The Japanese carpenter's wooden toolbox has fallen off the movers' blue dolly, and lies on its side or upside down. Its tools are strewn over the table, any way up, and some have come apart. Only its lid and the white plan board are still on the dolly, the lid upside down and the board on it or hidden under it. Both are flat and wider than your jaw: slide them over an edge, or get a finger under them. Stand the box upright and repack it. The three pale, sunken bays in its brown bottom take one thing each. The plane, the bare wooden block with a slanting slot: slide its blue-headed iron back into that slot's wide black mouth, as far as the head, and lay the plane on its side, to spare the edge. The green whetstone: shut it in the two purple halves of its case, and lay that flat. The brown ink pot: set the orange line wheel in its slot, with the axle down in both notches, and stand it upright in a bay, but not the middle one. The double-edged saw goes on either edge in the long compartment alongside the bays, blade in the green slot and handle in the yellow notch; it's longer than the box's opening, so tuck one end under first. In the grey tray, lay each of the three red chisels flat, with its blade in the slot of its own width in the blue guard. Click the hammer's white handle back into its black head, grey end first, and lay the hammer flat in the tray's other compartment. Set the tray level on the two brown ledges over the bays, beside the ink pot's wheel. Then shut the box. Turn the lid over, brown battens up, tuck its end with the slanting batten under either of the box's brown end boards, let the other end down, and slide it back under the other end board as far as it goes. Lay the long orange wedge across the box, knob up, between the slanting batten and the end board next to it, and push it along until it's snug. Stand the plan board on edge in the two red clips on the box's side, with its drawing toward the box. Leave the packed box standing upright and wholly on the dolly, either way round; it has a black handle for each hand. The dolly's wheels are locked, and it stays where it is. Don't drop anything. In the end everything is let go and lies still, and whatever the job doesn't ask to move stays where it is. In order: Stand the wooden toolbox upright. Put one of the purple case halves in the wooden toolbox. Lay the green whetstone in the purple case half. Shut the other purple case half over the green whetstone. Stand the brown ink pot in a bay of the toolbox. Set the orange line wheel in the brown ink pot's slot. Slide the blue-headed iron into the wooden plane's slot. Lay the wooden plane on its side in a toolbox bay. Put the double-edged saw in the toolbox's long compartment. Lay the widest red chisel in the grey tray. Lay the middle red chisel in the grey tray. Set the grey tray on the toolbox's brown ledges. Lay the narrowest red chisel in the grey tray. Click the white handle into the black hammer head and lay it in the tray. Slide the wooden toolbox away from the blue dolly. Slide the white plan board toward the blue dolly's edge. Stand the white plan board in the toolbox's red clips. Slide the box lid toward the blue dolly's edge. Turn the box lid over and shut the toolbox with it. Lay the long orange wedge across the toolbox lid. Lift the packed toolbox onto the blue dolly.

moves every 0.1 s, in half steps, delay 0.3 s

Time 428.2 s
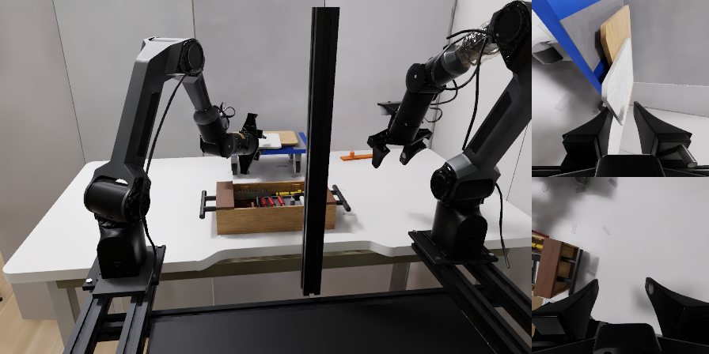C524 R570591472486594532593501537075 L493595518544530585514405527032

L497504499
L498490497
L498476497
L497464495
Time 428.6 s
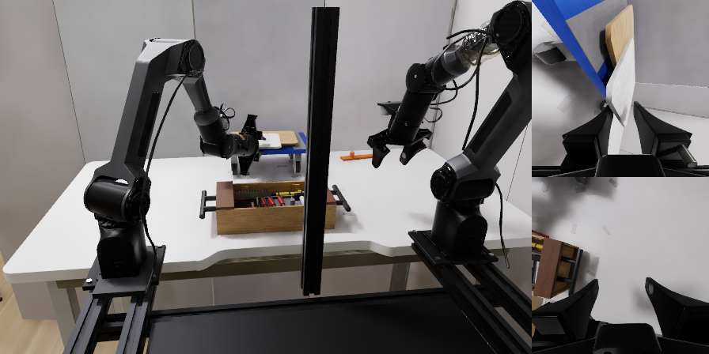C524 R570591472486594532593501537075 L493597518544531584514405528032

L497470495
L498482497
L498492497
L498494497
